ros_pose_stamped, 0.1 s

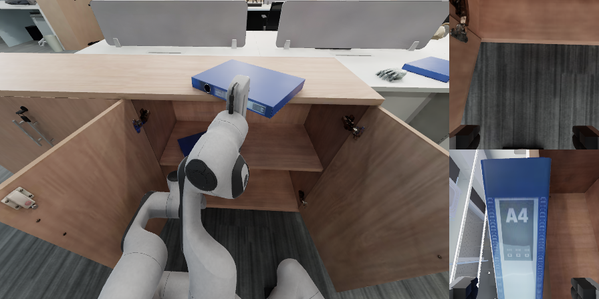R 390 4 905, 95 -32 -1, 0 2 -100, 78. L 323 250 334, -2 -1 -100, 2 -100 0, 78. Camera -59 38 1168, 70 4 -71, 5 -100 0
right_pose: {position: {x: 0.3898, y: 0.0036, z: 0.9048}, orientation: {x: -0.410, y: 0.580, z: -0.567, w: 0.417}}
right_gripper: {position: 0.0780}
left_pose: {position: {x: 0.3234, y: 0.2499, z: 0.3338}, orientation: {x: 1.000, y: 0.010, z: -0.011, w: 0.003}}
left_gripper: {position: 0.0780}

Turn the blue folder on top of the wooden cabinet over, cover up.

right_pose: {position: {x: 0.4058, y: 0.0041, z: 0.9119}, orientation: {x: -0.425, y: 0.567, z: -0.568, w: 0.419}}
